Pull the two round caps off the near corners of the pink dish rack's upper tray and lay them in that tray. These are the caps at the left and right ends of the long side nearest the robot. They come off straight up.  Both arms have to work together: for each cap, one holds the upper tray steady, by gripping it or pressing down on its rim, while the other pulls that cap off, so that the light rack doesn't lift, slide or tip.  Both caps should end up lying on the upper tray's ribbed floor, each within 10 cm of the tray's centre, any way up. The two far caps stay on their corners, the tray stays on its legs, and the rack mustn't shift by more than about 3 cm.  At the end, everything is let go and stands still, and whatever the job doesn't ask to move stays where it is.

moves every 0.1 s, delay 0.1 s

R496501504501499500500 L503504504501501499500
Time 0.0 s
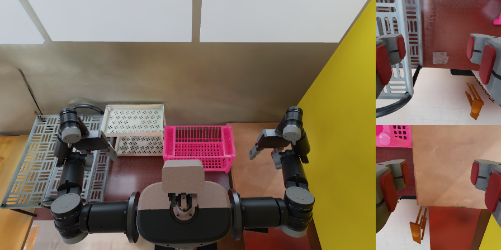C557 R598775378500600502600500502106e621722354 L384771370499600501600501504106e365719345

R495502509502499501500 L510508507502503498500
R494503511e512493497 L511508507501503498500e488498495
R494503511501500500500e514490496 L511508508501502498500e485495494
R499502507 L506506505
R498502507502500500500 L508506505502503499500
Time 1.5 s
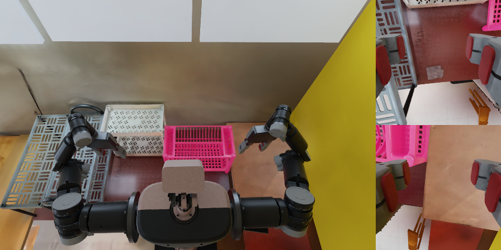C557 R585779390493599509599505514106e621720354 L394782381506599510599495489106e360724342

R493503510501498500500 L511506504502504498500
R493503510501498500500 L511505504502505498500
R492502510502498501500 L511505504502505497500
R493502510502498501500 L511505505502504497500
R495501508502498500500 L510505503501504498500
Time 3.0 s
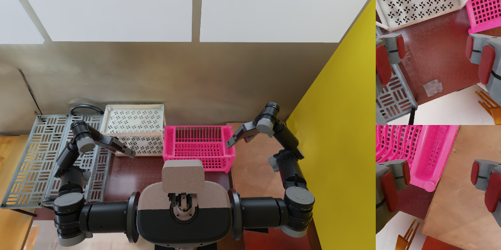C557 R568783403485598514594510534106e615722357 L405789388519597518593488466106e360732338

R492501509502496501500 L510503501502504497500
R492502508501496501500 L510503501502505497500
R491502508502496501500 L510502501501505497500
R492501509502497501500 L511502501501505497500
R492502509501497501500 L510502501502505498500
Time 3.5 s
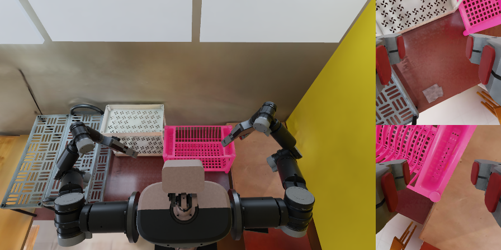C557 R561784406481597515590512542106e613722357 L409790389524595520590486459106e359735336

R496501506 L508501500501503498500
R496500505502498500500 L508501500501503498500
R492501507502496501500 L509501501502505497500
R490501507502496502500 L510501500502505497500
R491501507502497501500 L510501500502504497500
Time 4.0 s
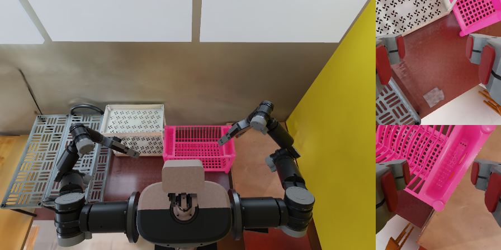C557 R556785409478596515587512548106e611722358 L411791390528594520587485453106e359737334

R491501507502497501500e503495501 L510501501502505497500
R491501507502496502500e505494500 L510501501502505497500
R494502507502496501500 L510501500501505497500
R491501507502497501500 L510500500501505497500
R491501506502498502500 L510500500502504497500
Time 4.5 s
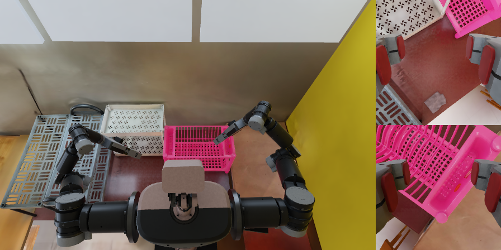C557 R550785412473595517582514556106e611721358 L415792390533592521582483445106e358739332

R490501506502498503500 L510500499502504497500
R490501505502497502500e506497499 L510500499502505497500
R490501505503497502500e507495499 L510500500502505497500
R492501506503497502500 L510500500502504497500
R491501506502497502500 L510500500502504496500
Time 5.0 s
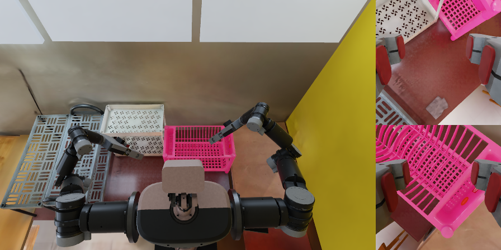C557 R541786414466592518577516562106e612721358 L419793391539590521576482438106e358741330

R495500504 L508500499501503497500
R495500503502500502500 L509499499501503497500
R491500503504499504500e513503495 L511499499502505497500
R490501502504499504500e514502495 L511499499502505496500
R492502502504499503500 L511499499502505496500
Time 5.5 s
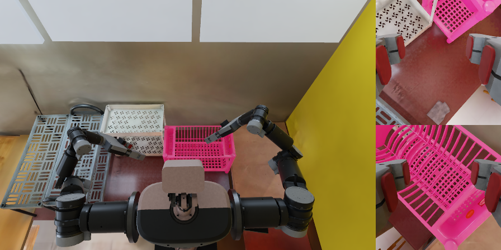C557 R535786415459589521573518566106e614723357 L422793391544587521570481432106e358743329

R491502502504499503500 L511499499502505496500
R491501503504499503500 L512498499502505496500
R490501501505499505500e514507491 L514498498503506495500
R490501498506499506500e520510487 L516498497504506494500
R493502498506500505500 L516498497504506493500
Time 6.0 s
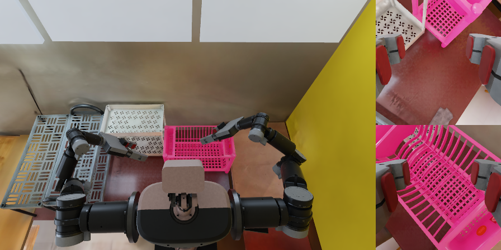C557 R527786414450583526569519570106e619728353 L427793390552583520562480424106e358745326

R492501498506500505500 L515498497503506493500
R494501497506499505500 L515496497503505494500
R496502496506499505500 L516496496504505493500
R497502496506499505500e520509481 L516496496504505493500
R497502495506498505500e521506481 L515496496504505493500
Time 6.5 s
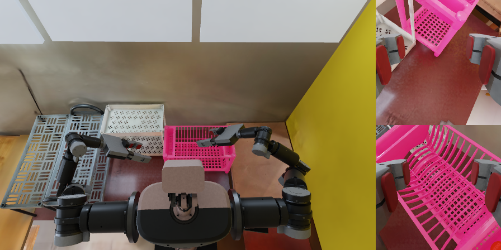C557 R522786412441573534565519573106e626738345 L434792389563575520551479417106e358750321

R501503498504499502500 L511497498503503495500
R501503497504500502500 L511497497503502495500e507510492
R499500496506498504500 L514495496505503493500
R500502495506497504500e520498482 L516495496505502492500
R501501496506498504500e522493484 L515495495504502493500
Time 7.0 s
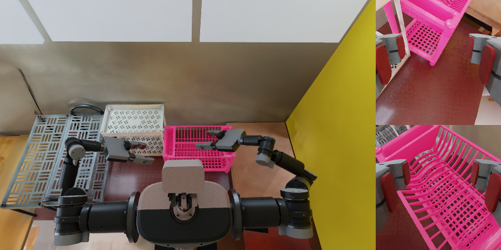C557 R520786409433564538561517578106e633742337 L440791387571567521544481412106e361755316

R503503497504499501500 L510496496503502495500
R502503497504499501500 L510496497503501495500
R501500497505497503500e516492488 L512496497505501494500
R502502496505497503500e518486489 L512496497505501494500
R505504497505498502500 L510496497504501494500
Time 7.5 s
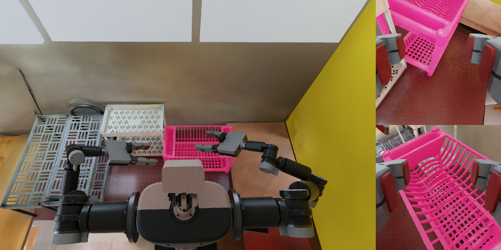C557 R518786407428556540556515581106e641740331 L444790386577559524540484410106e363760310

R503503496504498502500 L509496497504501495500
R502502498503499501500e509490497 L508496498503500496500
R502502498503498501500e510485499 L508497498503501496500
R503502497504497501500 L508497499504501495500
R503501498504497502500 L507497500504501495500
